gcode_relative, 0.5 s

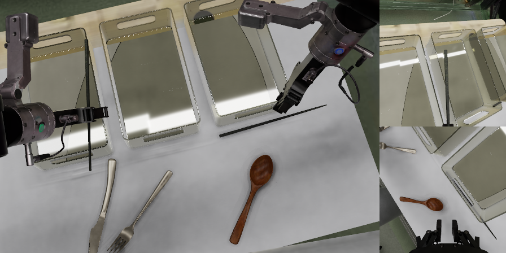R 355 -173 156, -20 37 -91, 74 -55 -39, 18. L 417 166 144, 28 -41 -87, -24 -90 36, 4. Camera 125 50 945, 27 -6 -96, -23 -97 0

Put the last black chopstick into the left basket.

T1 G91 G1 X11.2 Y-63.4 Z-75.2 A-14.7 B-10.5 C33.7 S17.6
T2 G91 G1 X45.5 Y46.8 Z-75.7 A15.2 B-1.4 C-3.2 S0.0
